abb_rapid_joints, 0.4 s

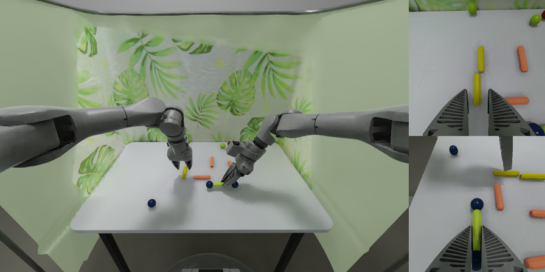R joints 13 -42 -105 -76 42 -17 54, 419 -68 37, -1 50 -86, 100 1 0, 17. L joints -9 38 90 -83 -137 37 60, 500 124 61, 38 -1 -93, -3 -100 0, 44. Base. Camera -120 23 596, 86 0 -50, 0 -100 0
T_ROB_R: MoveAbsJ [13.5,-41.7,-105.2,-76.1,42.1,-16.8,53.9], vmax, fine, tool0;
T_ROB_R: g_MoveTo 17.0;
T_ROB_L: MoveAbsJ [-8.8,37.5,90.0,-83.2,-136.5,36.9,60.4], vmax, fine, tool0;
T_ROB_L: g_MoveTo 44.4;
Set_base [0.0,0.0,0.0];

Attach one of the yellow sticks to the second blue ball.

T_ROB_R: g_MoveTo 0.0;
T_ROB_L: MoveAbsJ [-11.4,35.8,97.3,-81.1,-136.7,33.7,55.3], vmax, fine, tool0;
T_ROB_L: g_MoveTo 45.8;
